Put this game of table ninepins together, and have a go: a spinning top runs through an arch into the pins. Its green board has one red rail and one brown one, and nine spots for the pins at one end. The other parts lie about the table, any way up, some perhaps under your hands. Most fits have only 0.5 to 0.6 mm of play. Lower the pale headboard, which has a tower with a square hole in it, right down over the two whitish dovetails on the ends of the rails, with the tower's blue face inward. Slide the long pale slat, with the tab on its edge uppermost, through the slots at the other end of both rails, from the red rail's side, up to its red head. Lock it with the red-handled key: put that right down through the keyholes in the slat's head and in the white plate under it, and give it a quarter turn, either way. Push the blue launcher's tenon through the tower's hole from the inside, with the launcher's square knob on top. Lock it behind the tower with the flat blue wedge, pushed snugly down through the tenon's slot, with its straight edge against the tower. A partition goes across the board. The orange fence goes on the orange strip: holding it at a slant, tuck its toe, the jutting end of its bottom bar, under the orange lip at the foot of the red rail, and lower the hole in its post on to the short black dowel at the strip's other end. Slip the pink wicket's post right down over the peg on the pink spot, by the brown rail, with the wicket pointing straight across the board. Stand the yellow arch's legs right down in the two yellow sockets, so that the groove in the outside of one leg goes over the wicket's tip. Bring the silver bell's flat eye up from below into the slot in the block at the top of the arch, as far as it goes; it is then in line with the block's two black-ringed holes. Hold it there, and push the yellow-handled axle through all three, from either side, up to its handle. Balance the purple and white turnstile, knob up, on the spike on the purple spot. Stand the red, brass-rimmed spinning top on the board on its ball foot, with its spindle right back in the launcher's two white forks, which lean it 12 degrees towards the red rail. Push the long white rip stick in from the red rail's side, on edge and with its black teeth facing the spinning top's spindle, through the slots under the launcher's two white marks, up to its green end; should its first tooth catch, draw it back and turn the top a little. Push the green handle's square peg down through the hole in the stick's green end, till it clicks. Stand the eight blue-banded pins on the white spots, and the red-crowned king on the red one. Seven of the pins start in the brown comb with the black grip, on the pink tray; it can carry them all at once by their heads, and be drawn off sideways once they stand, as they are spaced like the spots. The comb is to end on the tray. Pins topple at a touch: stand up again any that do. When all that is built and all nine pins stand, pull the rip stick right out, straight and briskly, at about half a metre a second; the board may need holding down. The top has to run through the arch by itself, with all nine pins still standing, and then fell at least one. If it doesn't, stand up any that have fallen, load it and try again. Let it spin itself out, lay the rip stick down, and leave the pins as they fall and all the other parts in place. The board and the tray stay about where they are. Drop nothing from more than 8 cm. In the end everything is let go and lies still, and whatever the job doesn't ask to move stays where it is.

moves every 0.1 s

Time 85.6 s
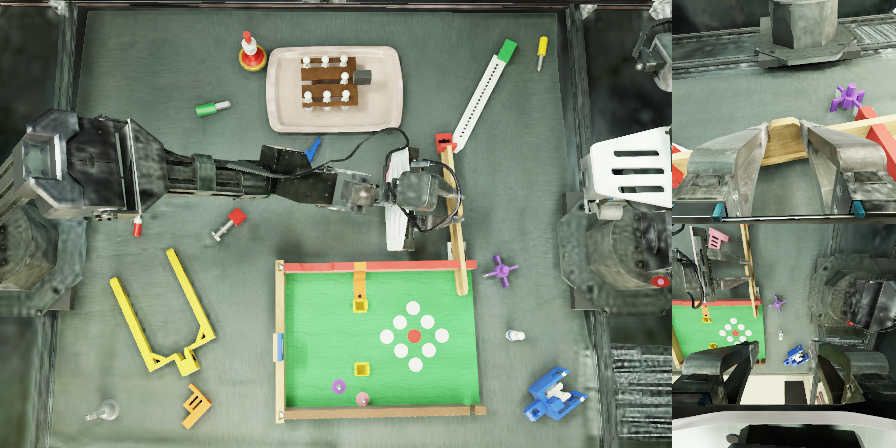C579 R572632279501600500400501498050 L552702295594533493510494599024

L500500500500500500490
L500500500
L499501497
L499501496
L499498496500502500490
L499495496
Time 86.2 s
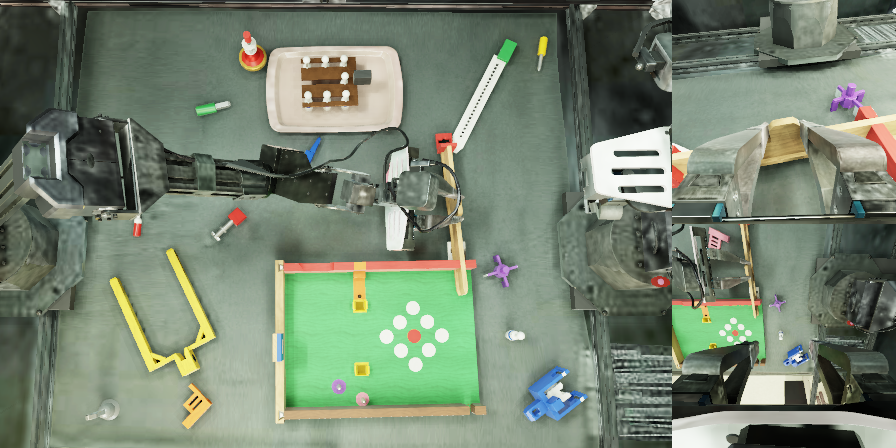C579 R572632279501600500400501498050 L552702295594533492510494599024

L499494496500503500490
L499494493
L499496490
L498498488
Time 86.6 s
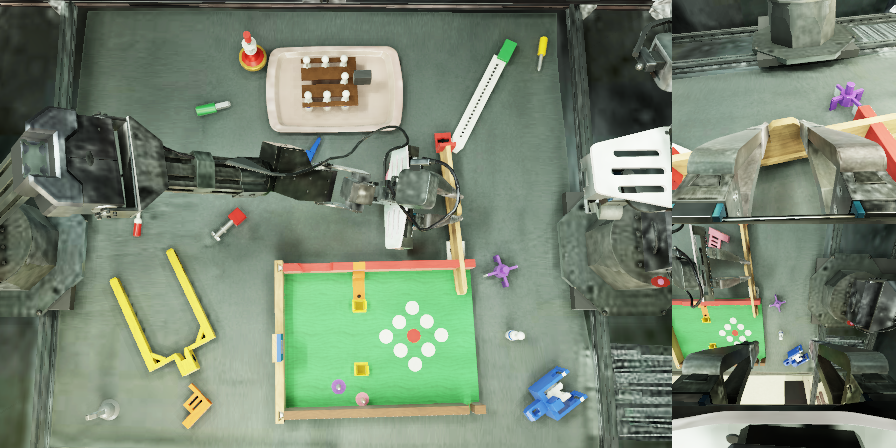C579 R572632279501600500400501498050 L552702295594533491511494599024

L497499485500502501490
L497500483500503501490
L497499481500503501490
L496501481500503501490
L496501477500503501490
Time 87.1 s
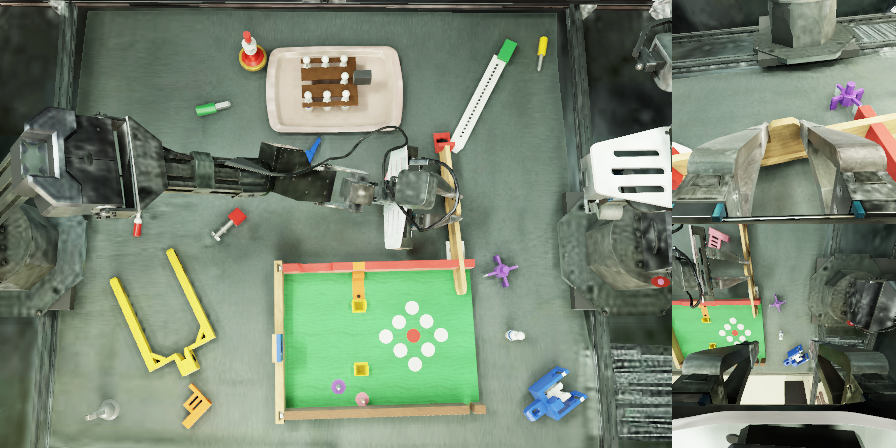C579 R572632279501600500400501498050 L552702295594533492511494599024

L497501474500503501490
L497501474500503501490
L497501472500503501490
L497501469499504501490
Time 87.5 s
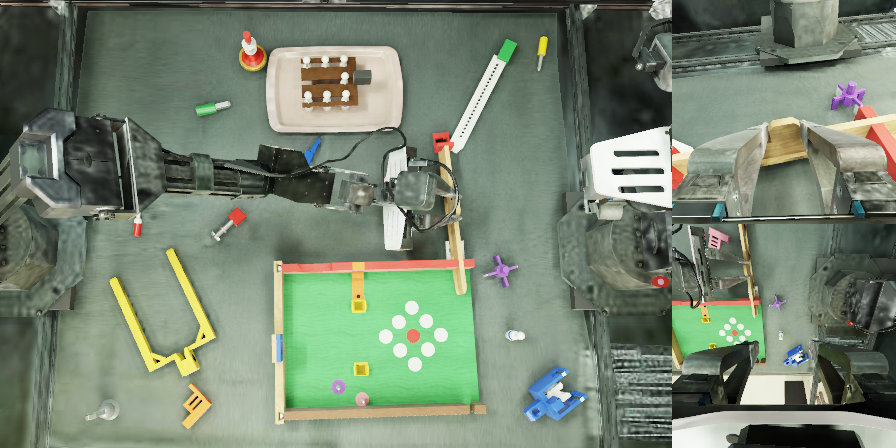C579 R572632279501600500400501498050 L552702295594533493509494599024

L497501468499504501490
L497500465499505501490
L497501462499505501490
L498500461499505501490
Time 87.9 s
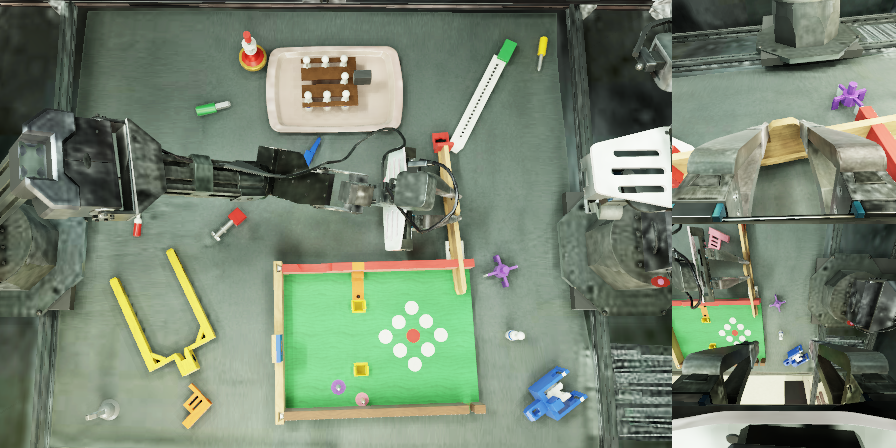C579 R572632279501600500400501498050 L552702295594533494508494599024

L497502458499505501490
L500500500500500500490
L500500500
L500501496
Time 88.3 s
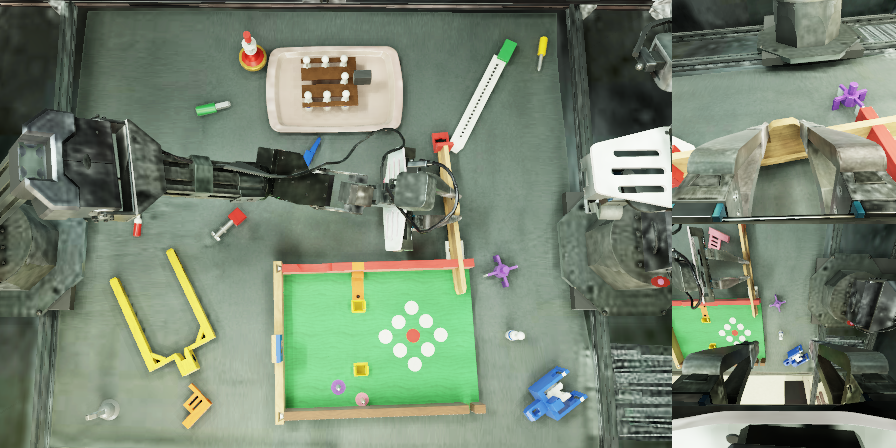C579 R572632279501600500400501498050 L551702295594533495508494600024

L501500496
L501502495
L501500497
L501500500
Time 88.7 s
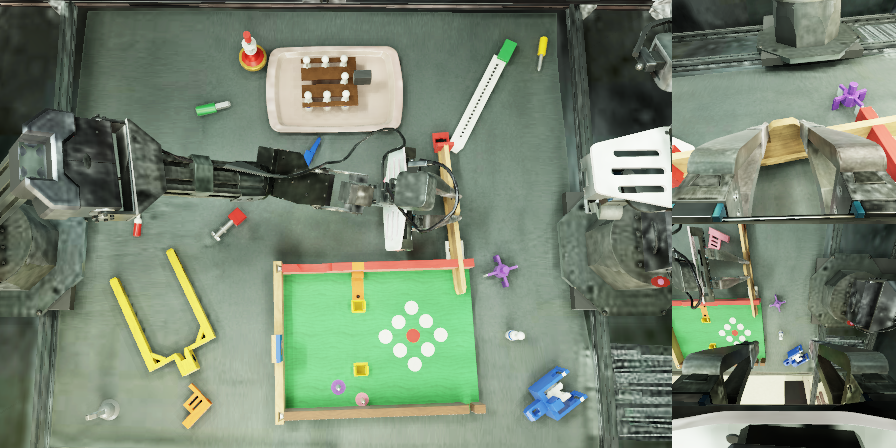C579 R572632279501600500400501498050 L552702295594533494508494599024

L501500501
L501500502
L501500502
L501500503
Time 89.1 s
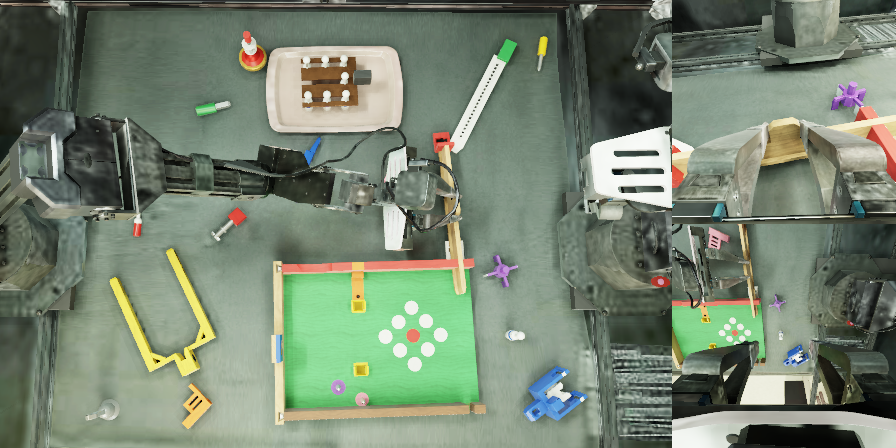C579 R572632279501600500400501498050 L552702295594533494509494599024

L500501502
L500501502
L501500502
L500500502
L501500502
L501500502
L500500502
L501503501
L501506500500500501490
L501506500
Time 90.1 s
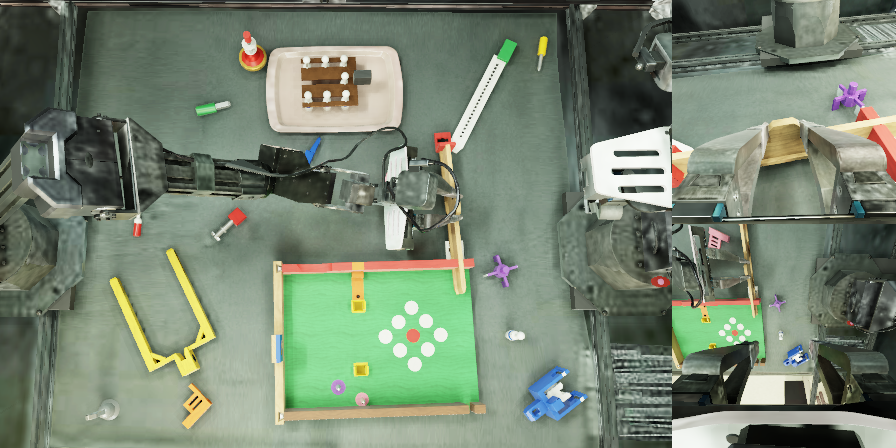C579 R572632279501600500400501498050 L552702295594533493509494599024

L501505496
L501505494500501502490
L502504491
L502504491500502501490
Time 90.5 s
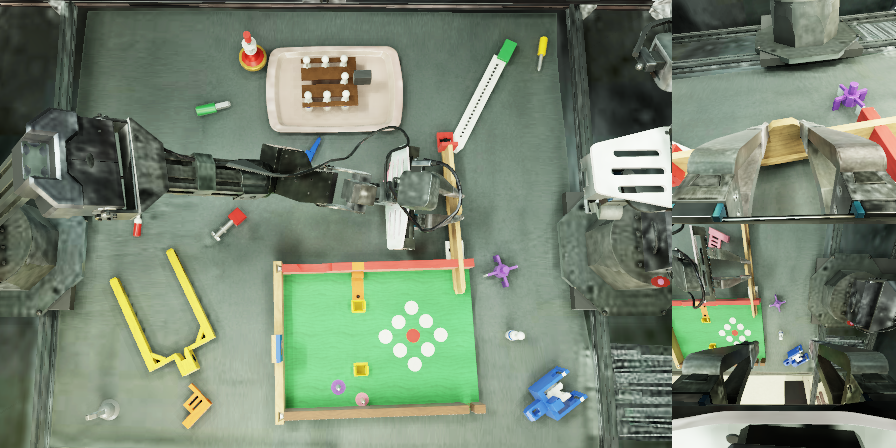C579 R572632279501600500400501498050 L553702295594534493510493599024

L503504490
L503504489500503501490
L500500500500500500490
L500500500
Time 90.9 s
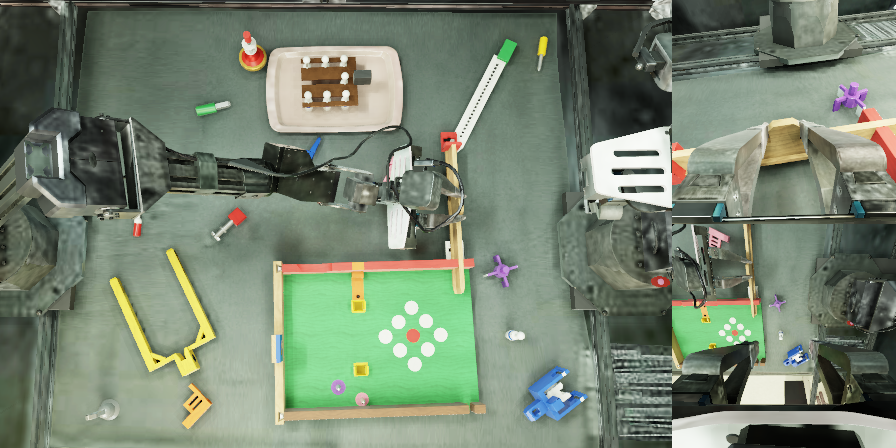C579 R572632279501600500400501498050 L553702296594534493511492599024

L500501498
L500501497
L499501498
L496501498500501501490
L493500498500502501490
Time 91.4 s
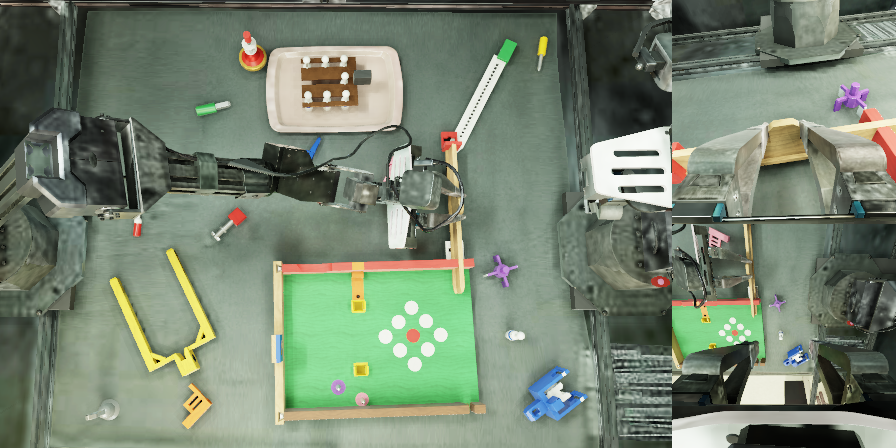C579 R572632279501600500400501498050 L553702296594534493510492599024

L500500500500500500490
L500500500
hold
hold
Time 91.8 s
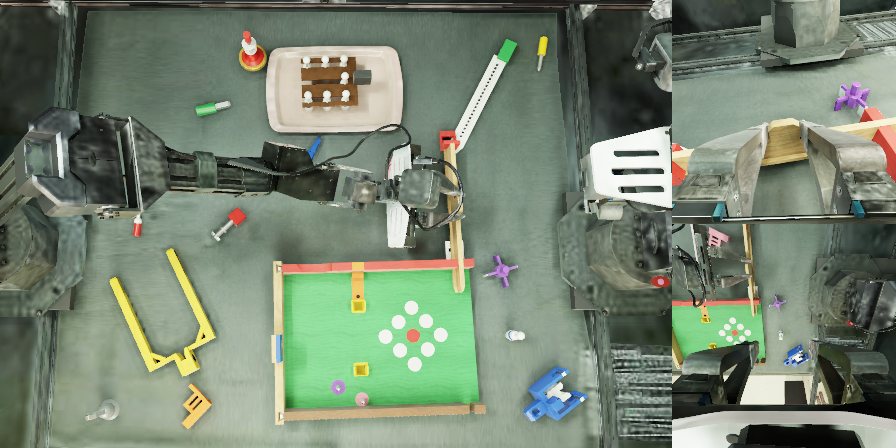C579 R572632279501600500400501498050 L553702296594534493510493599024

hold
L499501501
L499501504
L499501505
L500500506
L500501506
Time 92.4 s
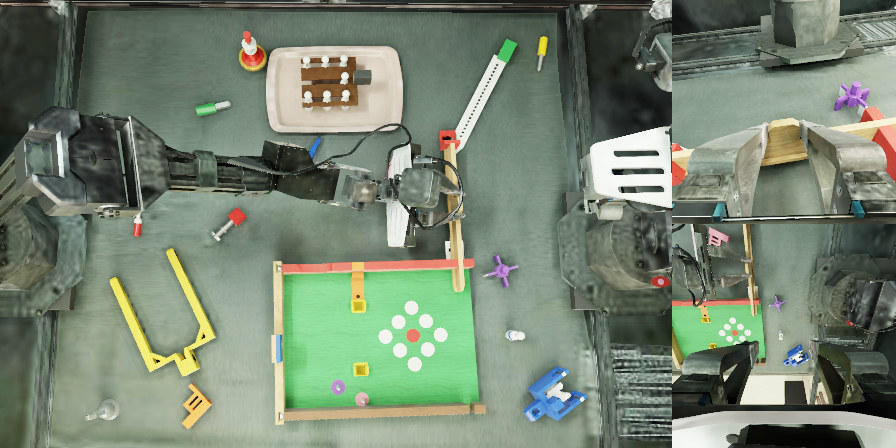C579 R572632279501600500400501498050 L553702296594534492511493599024

L500500505
L499500505
L500500504
L500500503
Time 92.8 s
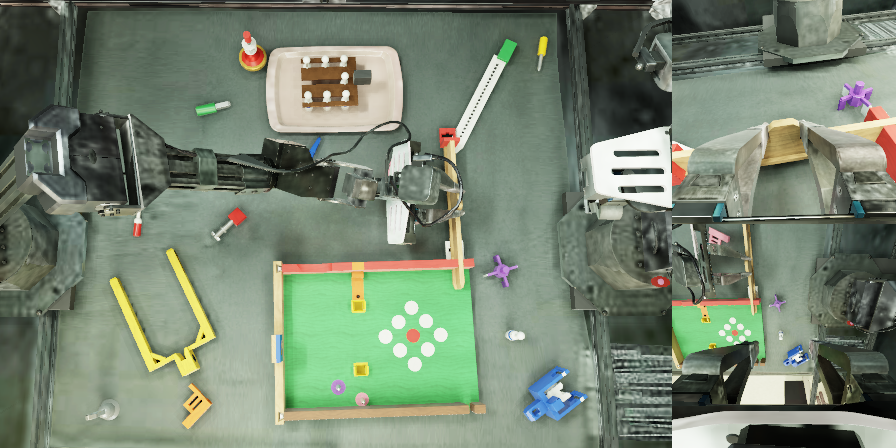C579 R572632279501600500400501498050 L553702297594534493510492599024

hold
hold
hold
L500500498
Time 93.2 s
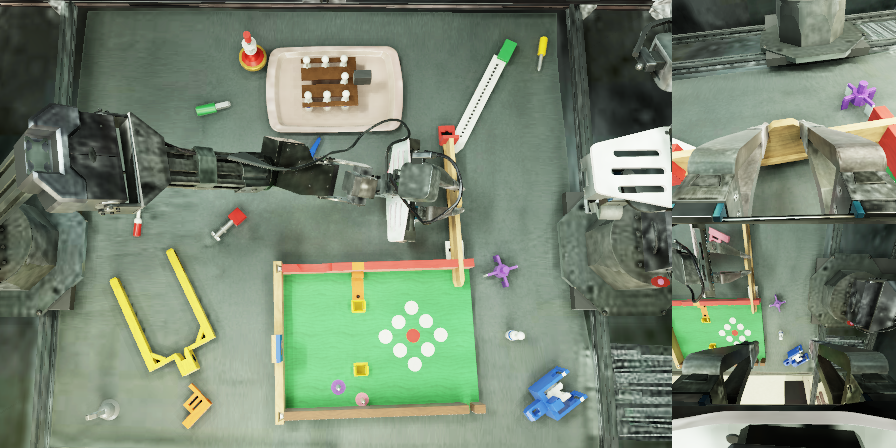C579 R572632279501600500400501498050 L553702298594534493510492599024

L500500498
L500500498
L500500498
L500500498
L500500498
L500500498
L500500498
L500500498
L500500498
L500500498
L500500498
L500500498
L500500498
L500500498
L500500498
hold
L501501496
L501502493501501501490
L502504490
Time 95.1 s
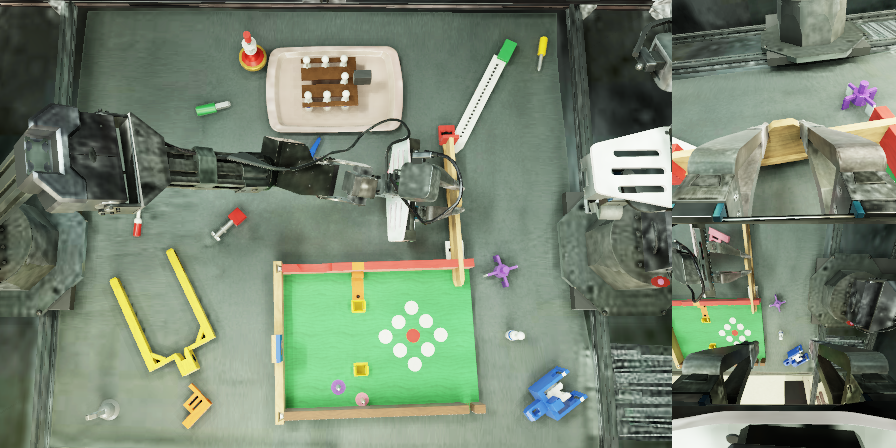C579 R572632279501600500400501498050 L553702299594534494510492599024

L500500500500500500490
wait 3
L500498497
L501495496501501500490
L501493494
L501491492502502499490
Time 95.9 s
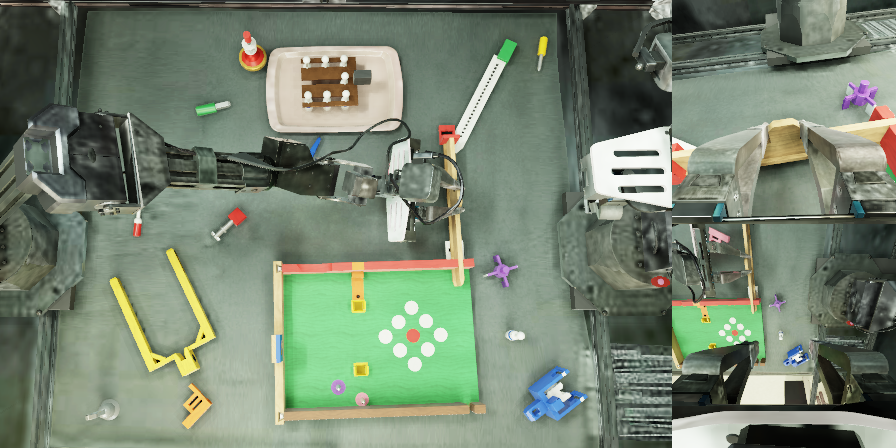C579 R572632279501600500400501498050 L553702299594534494510492599024

L502489492
L500492490
L499494487501502500490
L498496486
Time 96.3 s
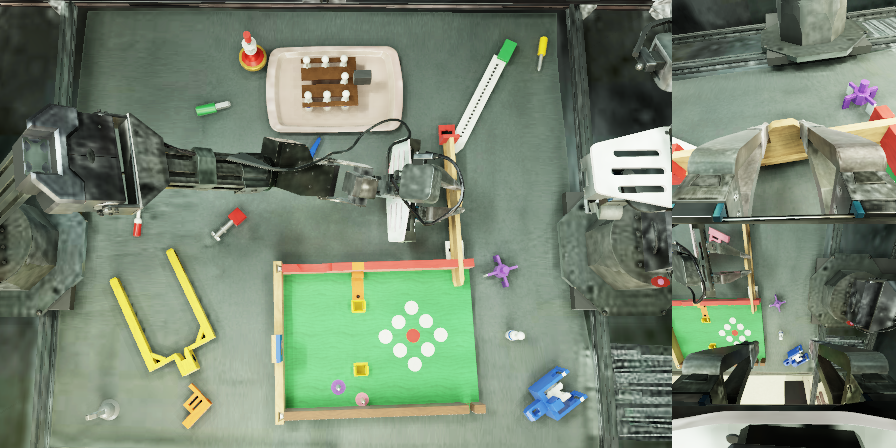C579 R572632279501600500400501498050 L553702298594535494509491599024

L497498486
L500500500500500500490
L500500500
hold
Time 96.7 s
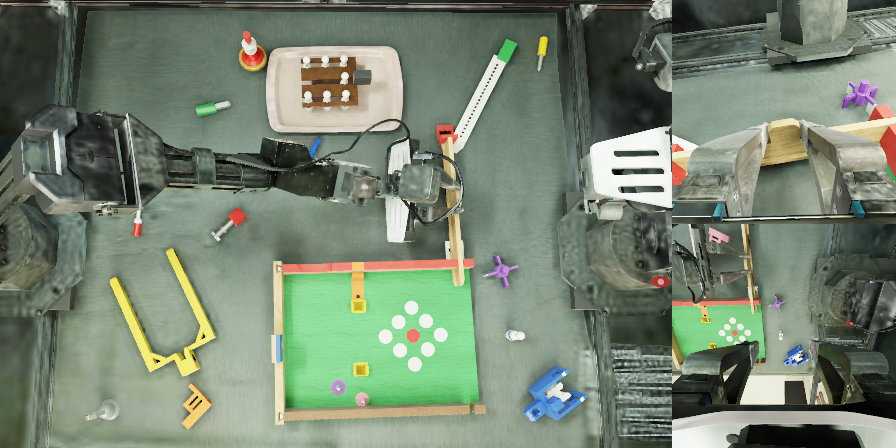C579 R572632279501600500400501498050 L552702298594535495509491599024

hold
L500500498
L499503495499499501490
L498503492
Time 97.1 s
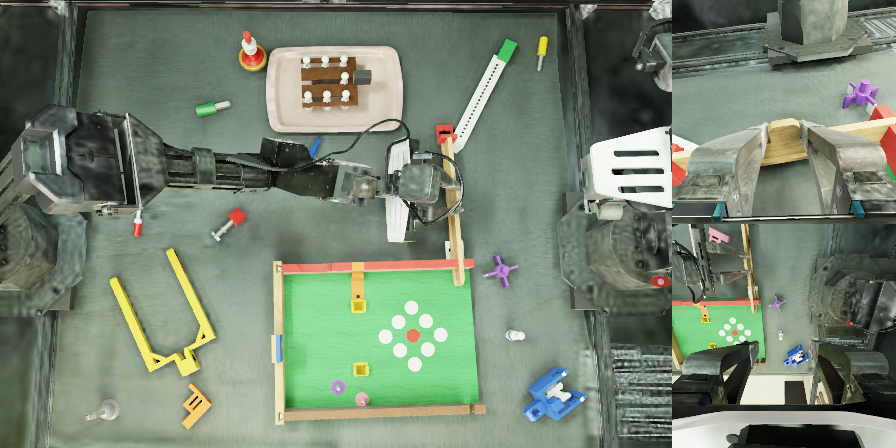C579 R572632279501600500400501498050 L552702299594535495508491599024

L498505491498499501490
L498503491497499501490
L499501492497498501490
L500501492496497501490
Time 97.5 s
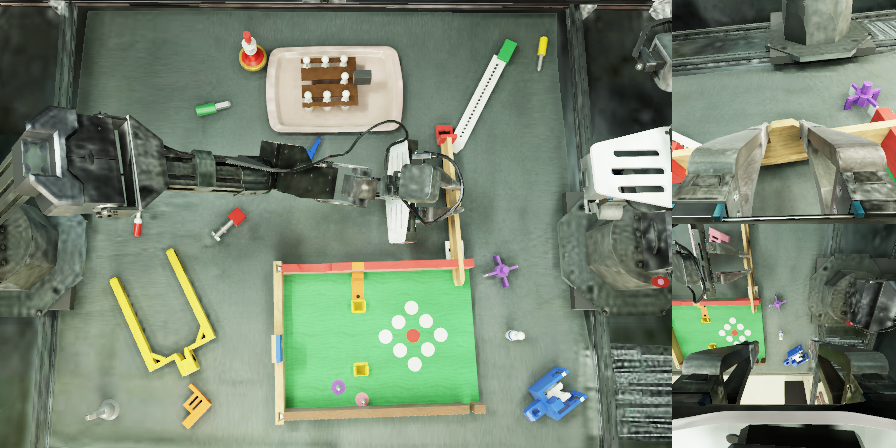C579 R572632279501600500400501498050 L552703299594535497506493600024

L500501493496497500490
L500500493495497500490
L499501494495497500490
L500501497495496500490
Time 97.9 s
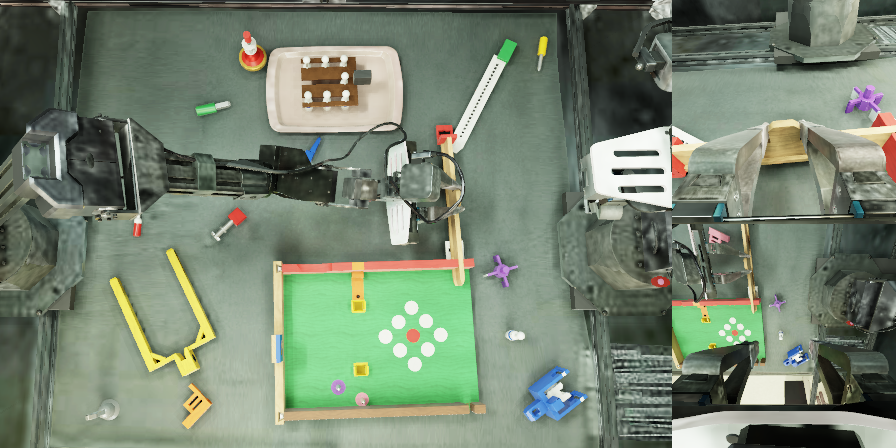C579 R572632279501600500400501498050 L553703299594534499502496600024

L500500498495495500490
L499501497496497501490
L499501496497498501490
L500500497
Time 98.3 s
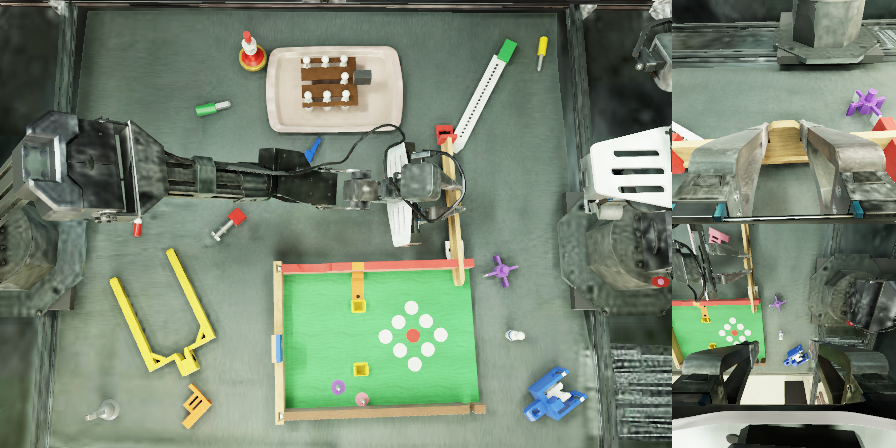C579 R572632279501600500400501498050 L553703299594534501499498600023

L500499496
L499500497
L499500496
L499500496
L500499496
L500499496
L499500496
L499500496
L499500496
L499500496
L499500496
L499499496
L499499496
L500498496
L500498496
L499499496
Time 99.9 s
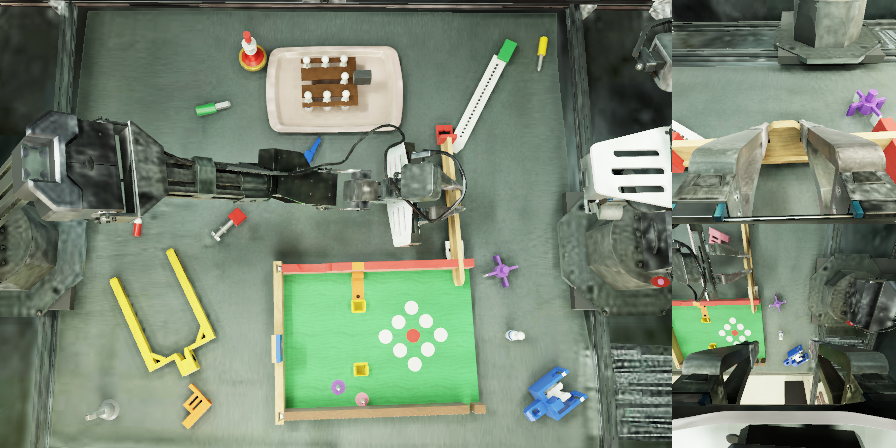C579 R572632279501600500400501498050 L553703299594535502499498600023

L500497497
L500498498
L500499498
L500498497
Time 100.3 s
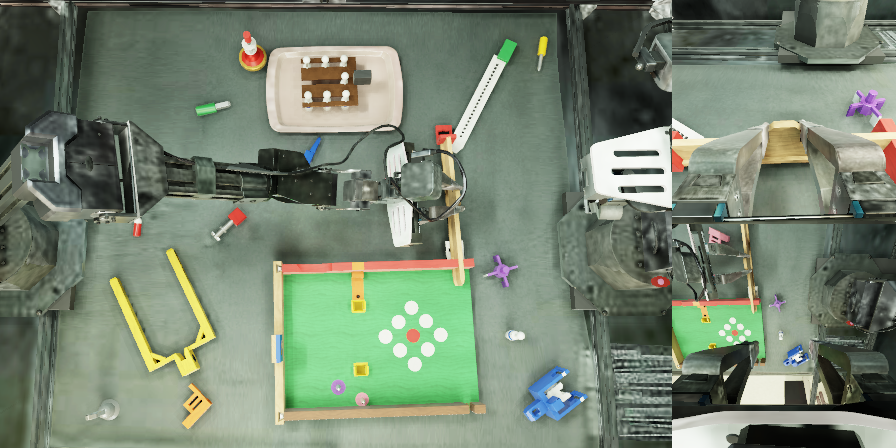C579 R572632279501600500400501498050 L552703299594535502498500600023

L500498498
L500499498
L500499498
L500498498
hold
L500499498500501500514
L500499499500501499507
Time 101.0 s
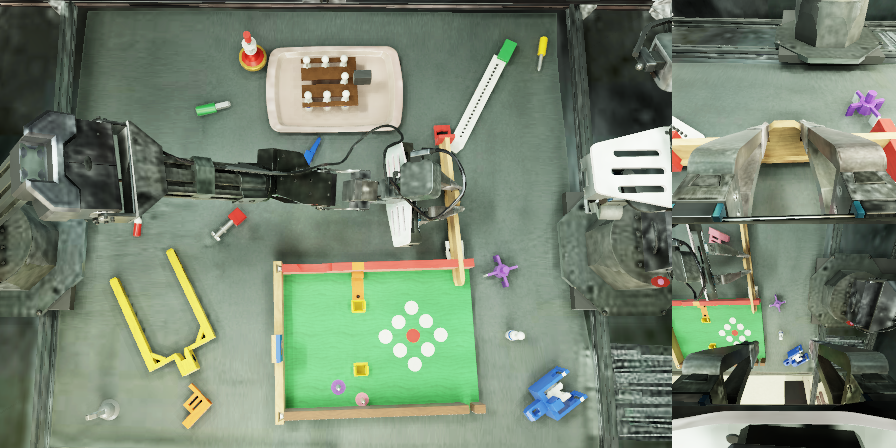C579 R572632279501600500400501498050 L552703299594535502498501600028

L501499499501501499505
hold
L501499501
L501499501
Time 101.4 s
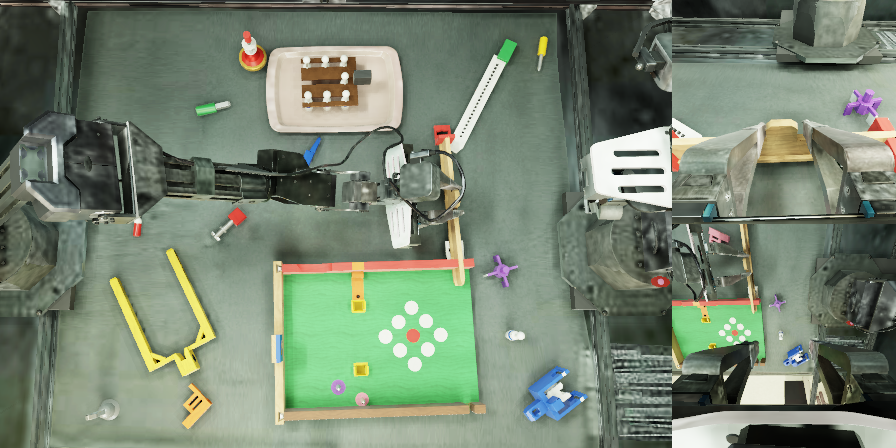C579 R572632279501600500400501498050 L552703298594535501498501600031

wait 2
L501498501
hold
L502497501
L504496501
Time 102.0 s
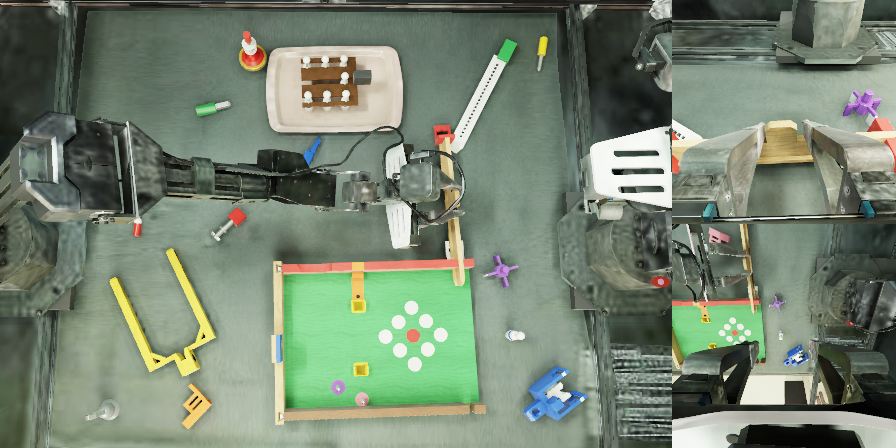C579 R572632279501600500400501498050 L552703298594535501499500600031

L506493502500499499500
L507491502
L505492500
L504495497
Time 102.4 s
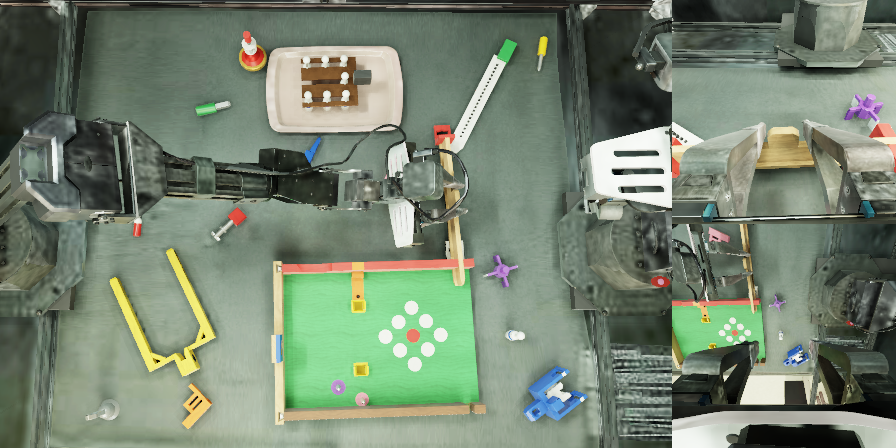C579 R572632279501600500400501498050 L553702299594535502498500600031

L502497496
L500501496
L498502496499501500500
L498504498
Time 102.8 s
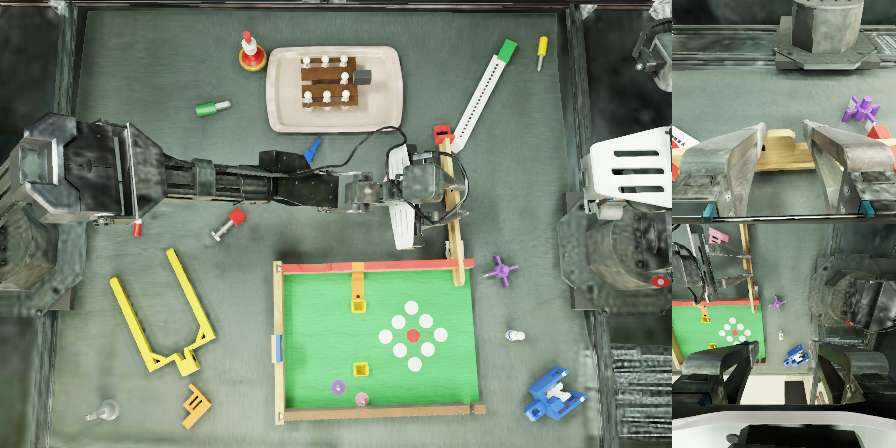C579 R572632279501600500400501498050 L553701298594534502499499600031

L498504495
L498503493
L498503491
L499503488
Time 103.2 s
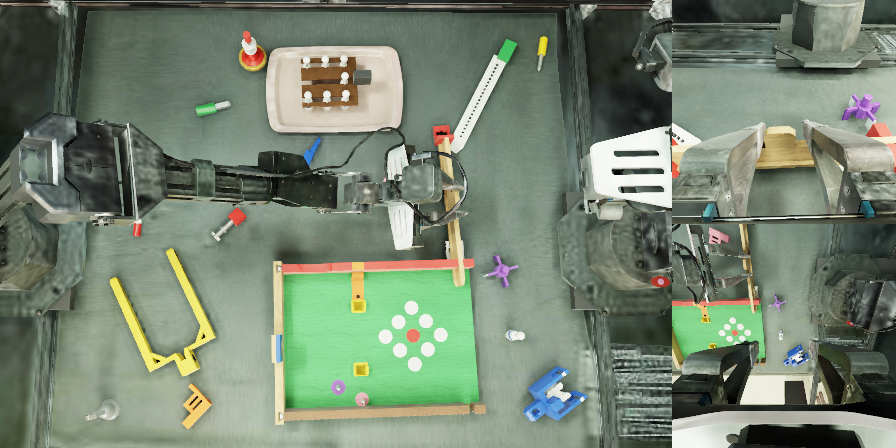C579 R572632279501600500400501498050 L553702298594534502498500600031

L499502485
L499503484
L499502483
L499502481
